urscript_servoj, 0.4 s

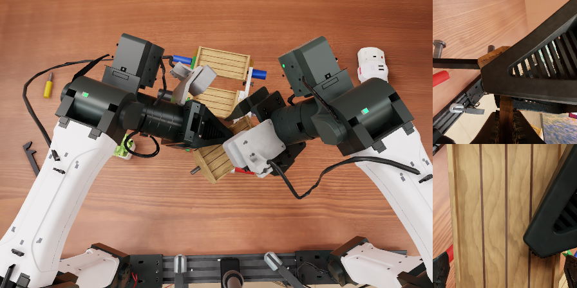R joints 30 81 89 -74 -31 -92, 219 -26 292, 6 63 -77, 77 47 44, 83. L joints -23 82 84 -70 57 -16, 215 8 311, -13 -86 -50, -24 -46 85, 7. Camera 27 19 880, 30 0 -95, -3 -100 -1
servoj([0.5270, 1.4067, 1.5604, -1.2830, -0.5457, -1.6042]) # right
rq_move(22) # right
servoj([-0.4054, 1.4345, 1.4732, -1.2185, 0.9944, -0.2802]) # left
rq_move(235) # left

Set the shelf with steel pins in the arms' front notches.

servoj([0.5270, 1.4018, 1.5604, -1.2830, -0.5446, -1.6022]) # right
rq_move(33) # right
rq_move(255) # left
